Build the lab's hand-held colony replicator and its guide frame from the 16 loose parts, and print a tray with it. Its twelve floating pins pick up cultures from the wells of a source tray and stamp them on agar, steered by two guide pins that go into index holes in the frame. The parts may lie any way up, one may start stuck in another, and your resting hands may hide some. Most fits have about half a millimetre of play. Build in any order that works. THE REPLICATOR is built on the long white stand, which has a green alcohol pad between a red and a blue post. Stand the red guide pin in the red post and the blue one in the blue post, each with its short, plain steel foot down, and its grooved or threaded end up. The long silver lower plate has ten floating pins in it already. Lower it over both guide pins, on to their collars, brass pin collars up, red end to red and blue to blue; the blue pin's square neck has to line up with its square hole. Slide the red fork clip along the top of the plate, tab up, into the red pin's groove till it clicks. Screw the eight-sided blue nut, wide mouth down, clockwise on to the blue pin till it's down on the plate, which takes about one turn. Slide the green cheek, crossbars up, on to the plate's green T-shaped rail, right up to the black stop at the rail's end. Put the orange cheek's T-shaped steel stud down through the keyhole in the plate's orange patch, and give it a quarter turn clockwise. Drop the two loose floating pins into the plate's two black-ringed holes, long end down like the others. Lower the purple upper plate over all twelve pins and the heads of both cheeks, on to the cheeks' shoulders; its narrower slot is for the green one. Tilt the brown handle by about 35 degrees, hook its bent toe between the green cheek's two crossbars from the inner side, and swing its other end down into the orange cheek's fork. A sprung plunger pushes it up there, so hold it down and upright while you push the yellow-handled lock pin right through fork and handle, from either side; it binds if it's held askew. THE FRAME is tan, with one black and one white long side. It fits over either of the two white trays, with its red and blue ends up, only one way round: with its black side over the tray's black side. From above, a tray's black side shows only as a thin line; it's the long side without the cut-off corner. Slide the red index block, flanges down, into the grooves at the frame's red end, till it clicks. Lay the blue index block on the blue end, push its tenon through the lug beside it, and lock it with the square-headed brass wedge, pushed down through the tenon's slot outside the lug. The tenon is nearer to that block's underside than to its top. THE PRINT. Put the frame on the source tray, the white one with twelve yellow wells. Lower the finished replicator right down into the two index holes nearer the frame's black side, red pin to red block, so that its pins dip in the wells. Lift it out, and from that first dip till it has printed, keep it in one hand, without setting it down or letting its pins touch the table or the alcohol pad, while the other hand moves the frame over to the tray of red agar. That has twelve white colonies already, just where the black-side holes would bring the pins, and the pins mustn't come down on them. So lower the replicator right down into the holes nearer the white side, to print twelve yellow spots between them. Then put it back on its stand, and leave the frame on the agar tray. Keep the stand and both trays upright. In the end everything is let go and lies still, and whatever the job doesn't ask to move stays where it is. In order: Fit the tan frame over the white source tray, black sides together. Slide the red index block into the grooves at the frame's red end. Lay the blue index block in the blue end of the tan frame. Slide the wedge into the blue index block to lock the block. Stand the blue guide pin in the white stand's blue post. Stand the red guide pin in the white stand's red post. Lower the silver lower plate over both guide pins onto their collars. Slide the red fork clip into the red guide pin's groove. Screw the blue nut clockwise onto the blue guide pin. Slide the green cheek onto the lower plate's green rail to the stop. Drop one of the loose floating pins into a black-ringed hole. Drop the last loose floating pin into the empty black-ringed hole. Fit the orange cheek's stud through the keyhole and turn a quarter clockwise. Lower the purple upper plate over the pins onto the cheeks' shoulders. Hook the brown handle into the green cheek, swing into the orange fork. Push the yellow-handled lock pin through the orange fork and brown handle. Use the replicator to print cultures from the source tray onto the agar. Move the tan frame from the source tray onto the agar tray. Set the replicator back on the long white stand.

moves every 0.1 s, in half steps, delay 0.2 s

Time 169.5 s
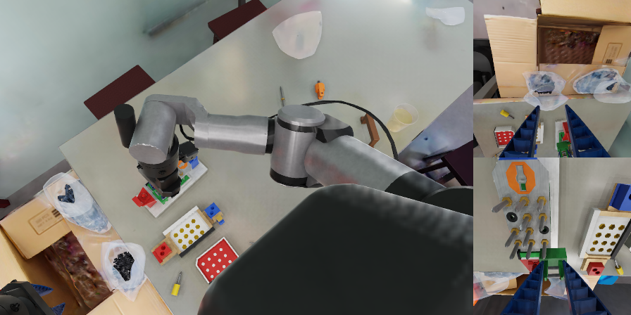C569 R444695306482597482570500429026e521622308 L402675246495599514430486570035e409586172

R498500508
R497500510
R495500509e489484504
R495500506e489484504
R493500505
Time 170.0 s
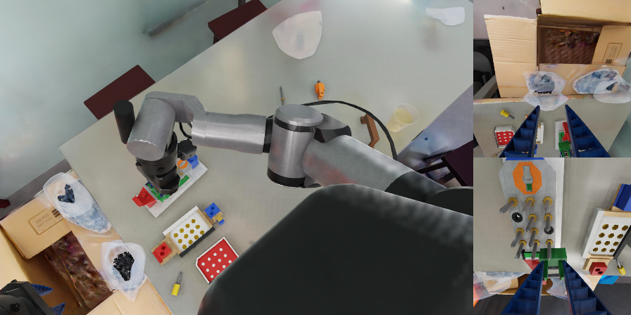C569 R443695307482597482570500429026e520621307 L402675246495599514430486570035e409586172

R490500502
R487500500
R489500499
R493500496
R496500496
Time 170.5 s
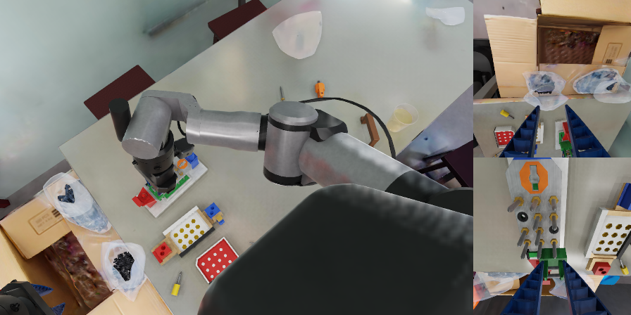C569 R442695308482597483570500428026e518618307 L402675246495599514430486570035e409586172

R496500496
R498500499
R498500504
R495500506e491486500
R491500509e484482496
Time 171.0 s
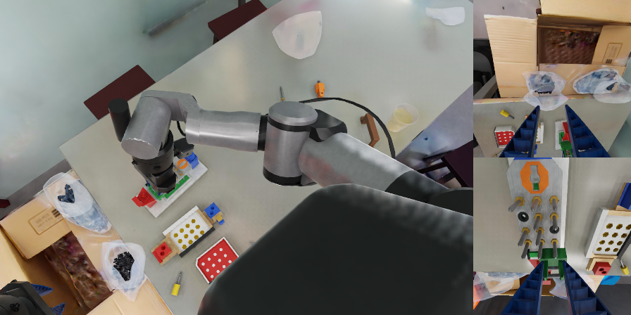C569 R442695308482597483570500429026e517618307 L402675246495599514430486570035e409586172

R490500511
R494500504
hold
R496500503
R495500506
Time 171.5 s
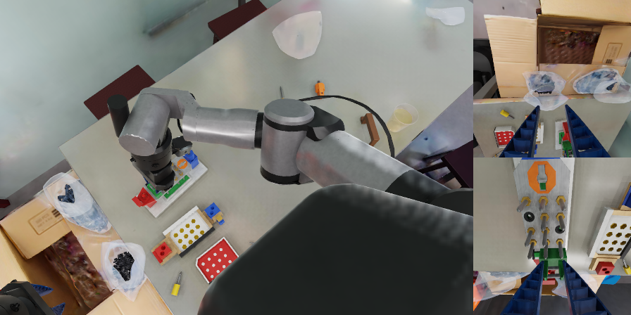C569 R441695310482597482570500428026e516616307 L402675246495599514430486570035e409586172

R492500507
R500500500
R500500500
hold
hold
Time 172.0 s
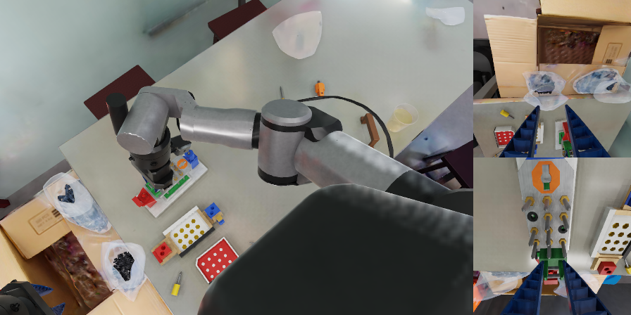C569 R440695310482597483570500428026e515615306 L402675246495599514430486570035e409586172

hold
hold
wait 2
R500500500500500500514
hold
R499500502500500500496
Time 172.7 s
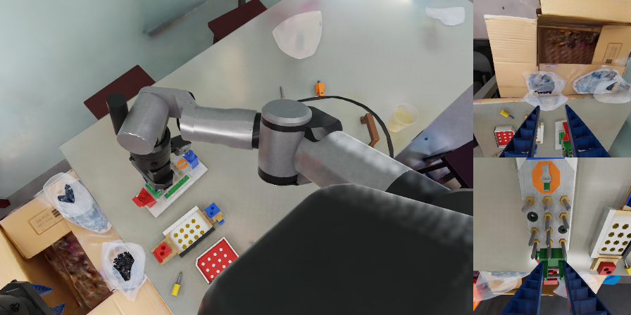C569 R440695310482597483570500429027e515615306 L402675246495599514430486570035e409586172

R496500503500500500490
R494498504500500500494
R494498504
R494498504
R494498504
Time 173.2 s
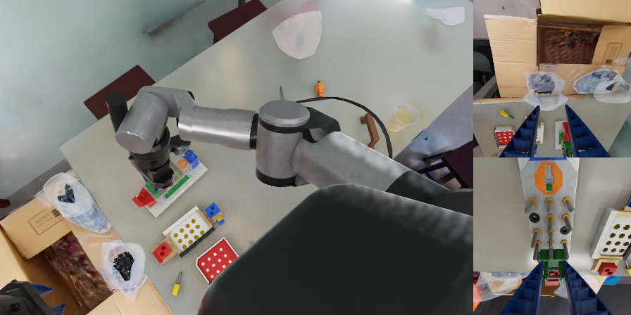C569 R440695311482597483570500429027e514615306 L402675246495599514430486570035e409586172

R495498502
R497498501
hold
hold
hold
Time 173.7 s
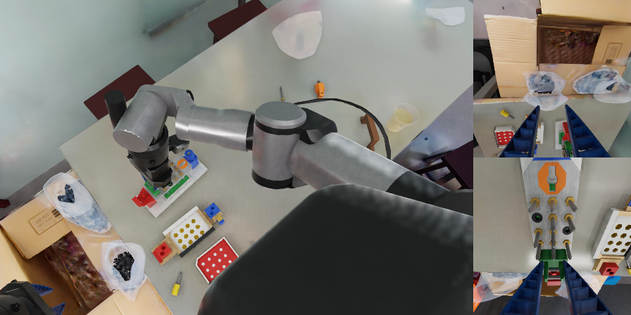C569 R439695312482597483570500429027e512614305 L402675246495599514430486570035e409586172

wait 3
R499498502500500500512
R499498502500500500512
R502494501500500500507
R502492501
R507480504
R511468505
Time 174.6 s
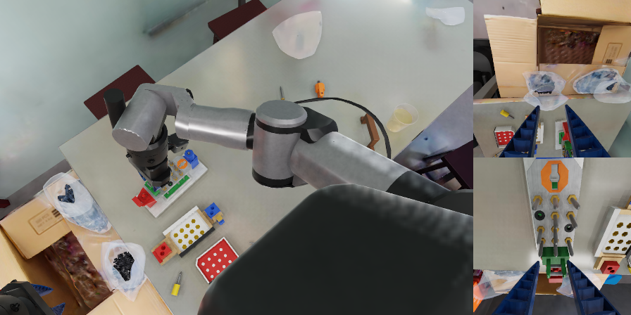C569 R438694312481597483570501429038e513613305 L402675246495599514430486570035e409586172

R508466506
R507472504
R504484502
R502494501
hold
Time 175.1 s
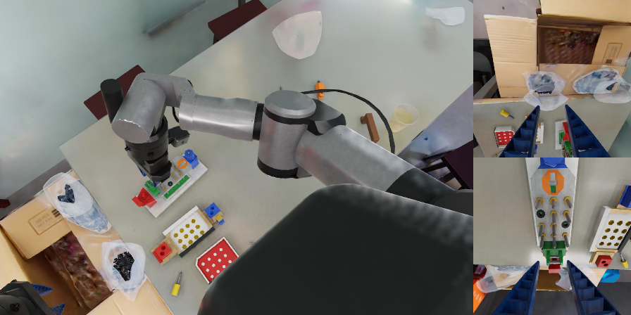C569 R440687313481597483570501429038e516612309 L402675246495599514430486570035e409586172

hold
R515500510513492500500
R527500518527484500500
R556504535538478497500
R578502550543476495500
R599500566539476493500
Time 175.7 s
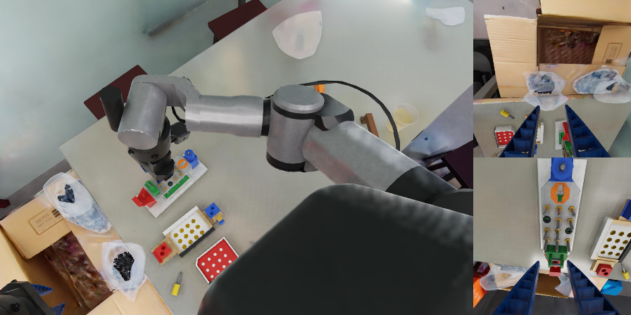C569 R443686316481598494575510434038e521613313 L402675246495599514430486570035e409586172

R611500569533478492500
R614498576530482493483
R613498573529484492483
R613498573530484490490e596496522
R613500573530484489500e596494515
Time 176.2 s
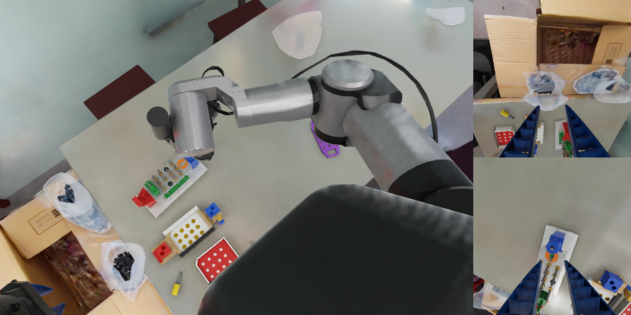C569 R467685333484596522586525455027e543612323 L402675246495599514430486570035e409586172

R613504573528486489500
R613506573529486488500
R616508572528486485500
R613510569527486487500
R614512571528488485500
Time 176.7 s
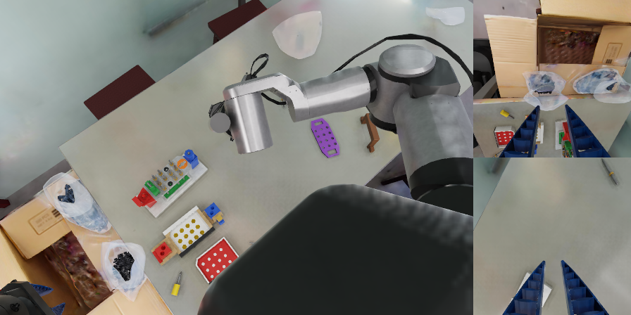C569 R497684355488587548594526477022e568607327 L402675246495599514430486570035e409586172

R617516570527488482500
R611526568527488482500e566496480
R609536564528488480500e555510476
R590562548526490480500
R575576538524492479500
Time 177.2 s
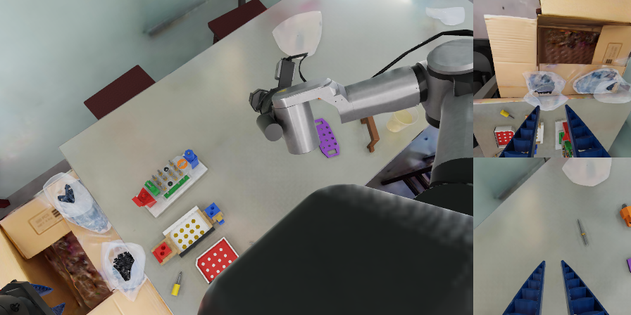C569 R520686372490574566598519493022e583604324 L402675246495599514430486570035e409586172

R547586517518494482500
R533584510516494486500
R519572503513494488500
R520564501511496488500
R513546502509498491500
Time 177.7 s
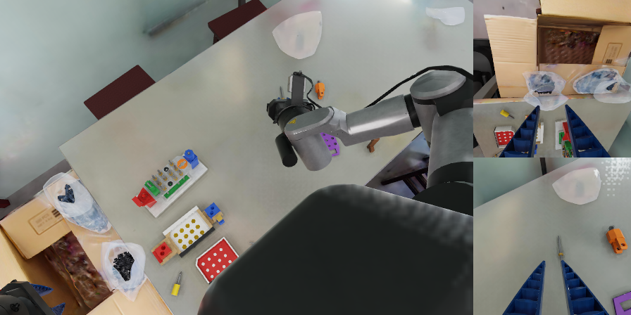C569 R532703380494561579600506503022e584615319 L402675246495599514430486570035e409586172

R512538499505498494500
R507522499
R505512498
R503504499
hold
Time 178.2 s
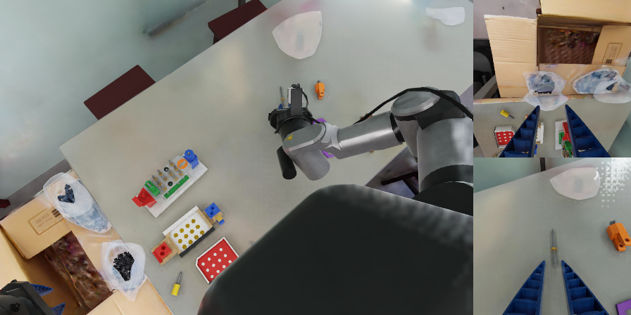C569 R535711381496556583600500505022e581623316 L402675246495599514430486570035e409586172

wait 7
R501512507500498500500
R503524517500496500500
R504526522503496499500
R503522521
R500518518
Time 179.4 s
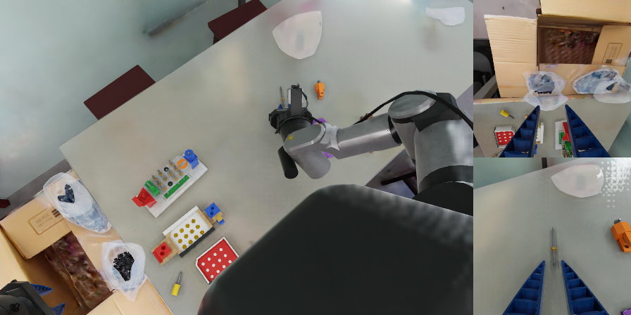C569 R535715384494556583600500507022e580624316 L402675246495599514430486570035e409586172

R500510518
R496502512500498500479
R497498505500498500479
R496496503500500500491
R498496504
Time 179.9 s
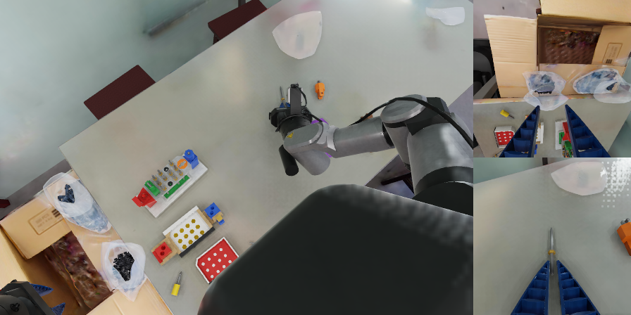C569 R535718386494556583600500508007e578626315 L402675246495599514430486570035e409586172

R498496504
R498496504
R498484504
R498470504
R498466504
R498470504
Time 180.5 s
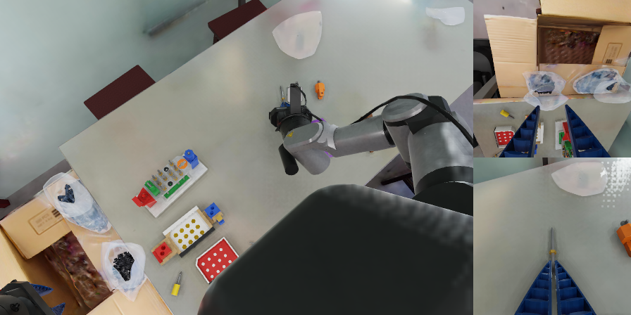C569 R535717386494556582600500508004e578626315 L402675246495599514430486570035e409586172

R499482502
R499492502
R497496501
R499496502
hold
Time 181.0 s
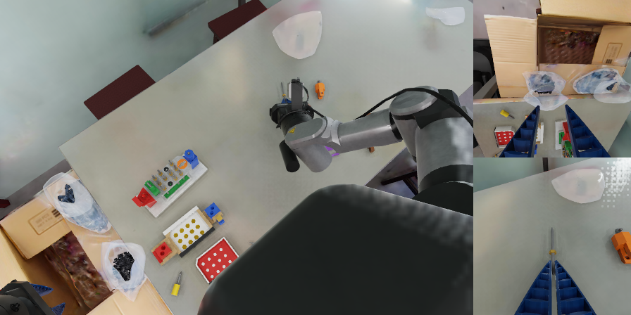C569 R535713387494556583600500508004e581622317 L402675246495599514430486570035e409586172

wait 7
R500474500
R500448500
R497412501499500502497
R497394501498500504497
R496372503
R497364501500500504496
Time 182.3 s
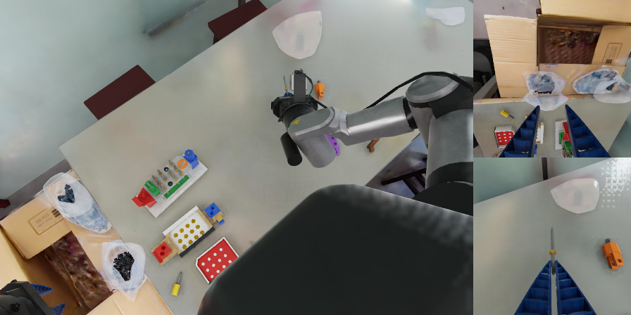C569 R536697386494557582600500507005e586611320 L402675246495599514430486570035e409586172

R478368491492502512496
R463376481486504518497
R422418456475508532496
R393460437463512542496
R377484424455514545496e473518513
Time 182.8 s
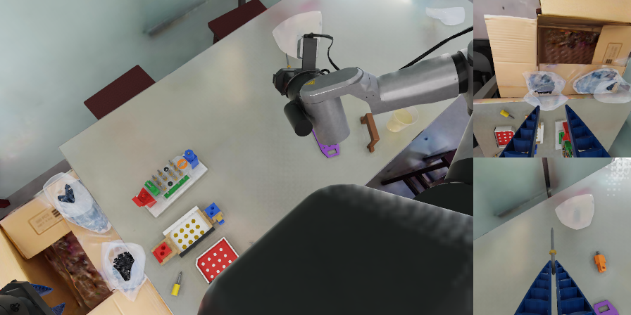C569 R531671382491564576599511503005e592593322 L402675246495599514430486570035e409586172

R374486425454516542496e463530515
R381492426452522538496
R381490429452524534496
R377490429451524531496
R378496427447524529496
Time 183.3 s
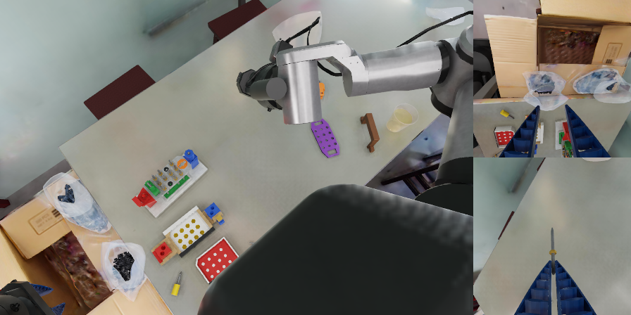C569 R499667361474586544586541471005e581597326 L402675246495599514430486570035e409586172

R381500426447526525496
R381502426446528522497
R380504423444528517497e404552494
R383506425442528513497e400548485
R390506429445524510497
